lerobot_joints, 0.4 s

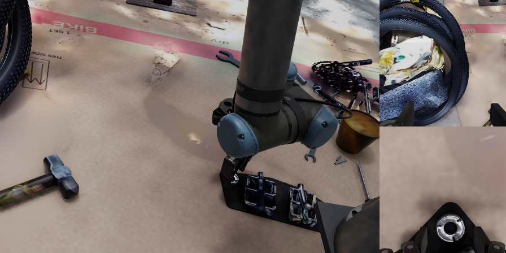R joints -57 -154 -131 14 91 -20, 385 -294 35, 0 0 -100, 79 -61 0, 59. L joints -46 -53 -110 -86 72 41, 368 441 749, 48 -1 -88, -1 -100 0, 87. Camera -237 -61 708, 75 -11 -66, 3 -98 20
{"right_j1.pos": -57.2, "right_j2.pos": -154.4, "right_j3.pos": -131.1, "right_j4.pos": 13.7, "right_j5.pos": 90.5, "right_j6.pos": -20.0, "right_grip.pos": 67, "left_j1.pos": -45.8, "left_j2.pos": -52.8, "left_j3.pos": -110.4, "left_j4.pos": -86.4, "left_j5.pos": 71.9, "left_j6.pos": 41.5, "left_grip.pos": 100}

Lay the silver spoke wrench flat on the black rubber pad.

{"right_j1.pos": -57.2, "right_j2.pos": -149.9, "right_j3.pos": -133.3, "right_j4.pos": 11.4, "right_j5.pos": 90.5, "right_j6.pos": -20.0, "right_grip.pos": 89, "left_j1.pos": -45.8, "left_j2.pos": -52.8, "left_j3.pos": -110.4, "left_j4.pos": -86.4, "left_j5.pos": 71.9, "left_j6.pos": 41.5, "left_grip.pos": 100}
